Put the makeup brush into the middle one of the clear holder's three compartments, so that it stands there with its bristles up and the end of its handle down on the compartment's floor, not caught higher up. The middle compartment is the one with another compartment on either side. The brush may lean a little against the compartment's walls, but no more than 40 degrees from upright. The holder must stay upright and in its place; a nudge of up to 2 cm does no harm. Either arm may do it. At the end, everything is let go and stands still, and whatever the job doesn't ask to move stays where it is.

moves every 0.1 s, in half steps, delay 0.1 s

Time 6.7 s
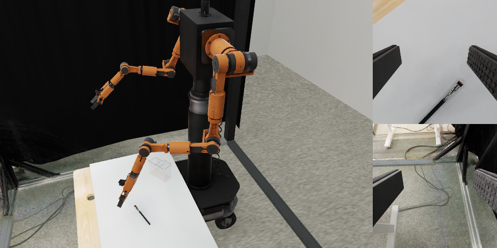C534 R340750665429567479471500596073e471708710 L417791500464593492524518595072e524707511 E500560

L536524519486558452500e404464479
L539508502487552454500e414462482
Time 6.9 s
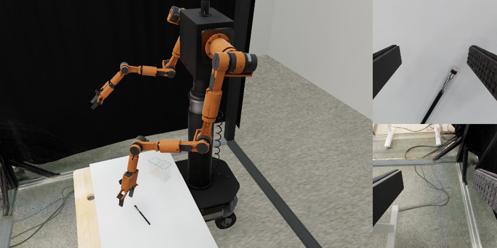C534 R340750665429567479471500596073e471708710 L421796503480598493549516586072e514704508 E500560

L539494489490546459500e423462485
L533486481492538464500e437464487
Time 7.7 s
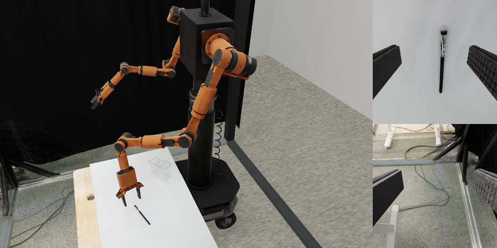C534 R340750665429567479471500596073e471708710 L430793500510599487579501561072e497695505 E500560

hold
L509508499498500499491
L518514495498500499491
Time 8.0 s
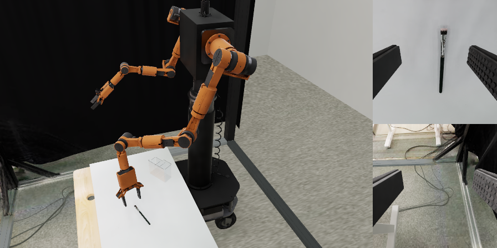C534 R340750665429567479471500596073e471708710 L431794501510599487579500561071e498695505 E500560

L518516495500500500493
L516518495500498500487
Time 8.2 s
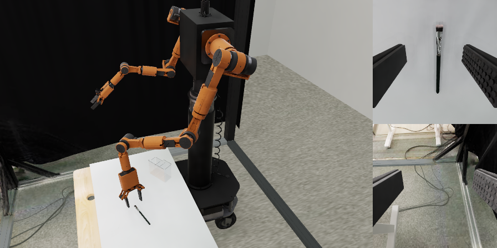C534 R340750665429567479471500596073e471708710 L433795500510599486579500561063e499696505 E500560

L516522495500498500488
L514518496500500500491
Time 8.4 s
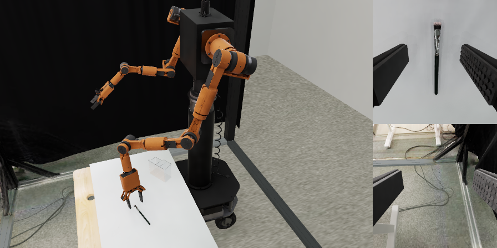C534 R340750665429567479471500596073e471708710 L435798500510599486579500562049e501697504 E500560

L509522499
L504526499
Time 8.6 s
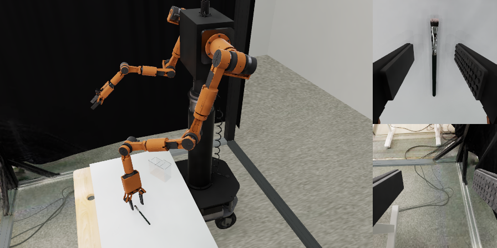C534 R340750665429567479471500596073e471708710 L436799499510599486579500562048e501697504 E500560

L502518501
L500512500
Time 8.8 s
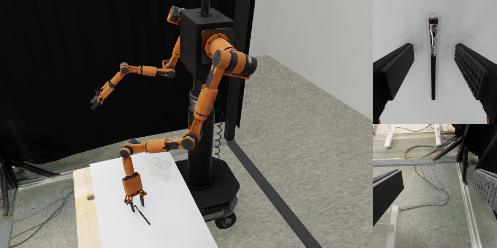C534 R340750665429567479471500596073e471708710 L436802499511598486579500562048e501697505 E500560

L498512499
L498508499500500500460
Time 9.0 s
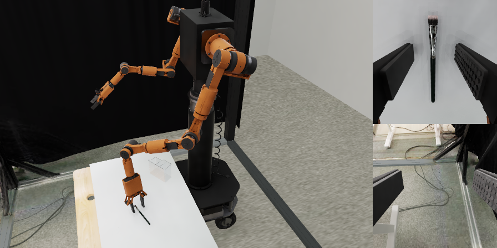C534 R340750665429567479471500596073e471708710 L436803499511598486578500562048e501697505 E500560

L500502500500500500460
L500500500500500500463
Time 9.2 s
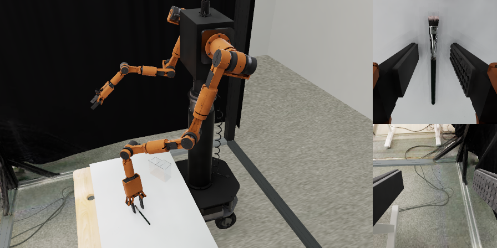C534 R340750665429567479471500596073e471708710 L436804499511598486579500562028e500697505 E500560

L499500502500500500483
L505502497498500499494
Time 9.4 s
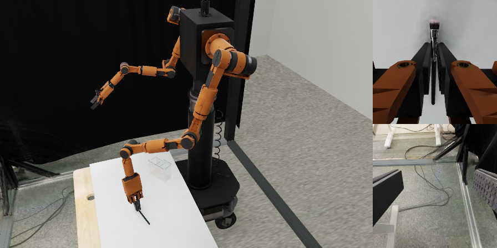C534 R340750665429567479471500596073e471708710 L436803499510599486579500562007e500697505 E500560

L502498501500500500494
L500500500500500500494
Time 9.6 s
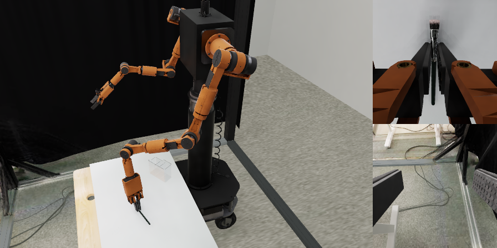C534 R340750665429567479471500596073e471708710 L436803499510599486579500562007e500697505 E500560

L500490500
L500478500
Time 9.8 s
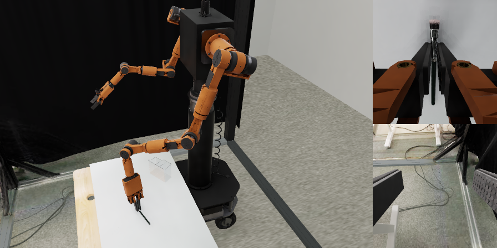C534 R340750665429567479471500596073e471708710 L436803499510598486579500562007e501697505 E500560

L501474503507500504494
L503474505514500509494
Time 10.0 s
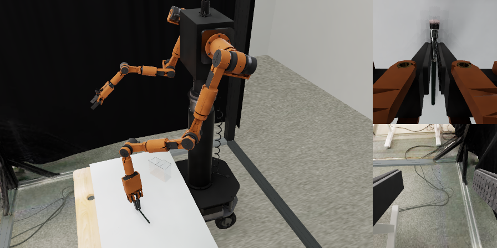C534 R340750665429567479471500596073e471708710 L436800499510599487579501562007e502698504 E500560

L505474504515500511494
L503476503514502510494
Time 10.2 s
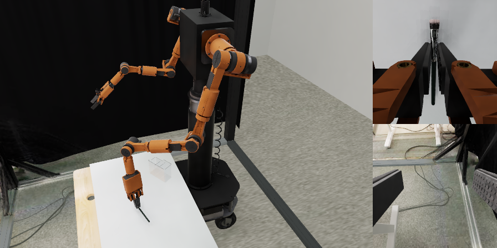C534 R340750665429567479471500596073e471708710 L436797500506600492579500562007e506699501 E500560

L505478506517502512494
L503476509521500513494
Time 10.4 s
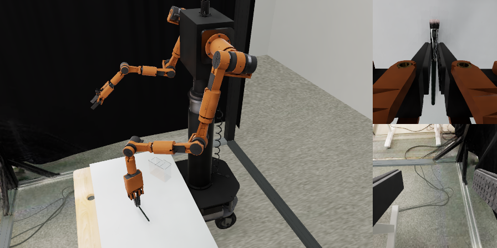C534 R340750665429567479471500596073e471708710 L436795500502600498579500561007e511700499 E500560

L505478506519500512494
L504478508521502515494
